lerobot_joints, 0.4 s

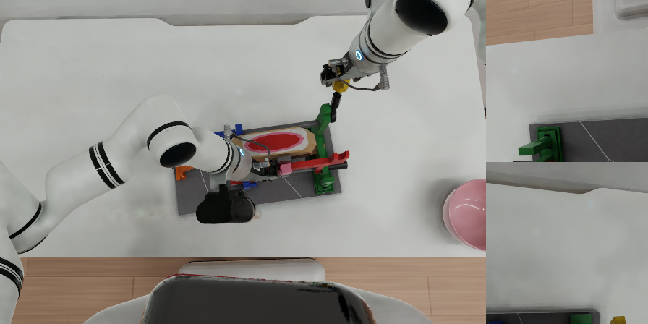R joints 70 78 -123 -77 73 90 44, 425 -163 260, 20 1 -98, 15 -99 2, 42. L joints -50 -107 129 81 -62 -67 -240, 278 -35 116, -1 -43 -90, 2 90 -43, 0. Camera 145 3 861, 22 1 -98, -2 -100 -2
{"right_j1.pos": 70.0, "right_j2.pos": 77.7, "right_j3.pos": -122.9, "right_j4.pos": -77.0, "right_j5.pos": 73.1, "right_j6.pos": 90.3, "right_j7.pos": 44.4, "right_grip.pos": 72, "left_j1.pos": -49.8, "left_j2.pos": -107.5, "left_j3.pos": 129.0, "left_j4.pos": 81.3, "left_j5.pos": -62.1, "left_j6.pos": -66.6, "left_j7.pos": -240.0, "left_grip.pos": 0}

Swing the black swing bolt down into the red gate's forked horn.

{"right_j1.pos": 69.1, "right_j2.pos": 78.9, "right_j3.pos": -123.7, "right_j4.pos": -76.2, "right_j5.pos": 72.1, "right_j6.pos": 88.9, "right_j7.pos": 44.0, "right_grip.pos": 72, "left_j1.pos": -49.8, "left_j2.pos": -107.5, "left_j3.pos": 129.2, "left_j4.pos": 81.1, "left_j5.pos": -61.7, "left_j6.pos": -66.6, "left_j7.pos": -240.2, "left_grip.pos": 0}
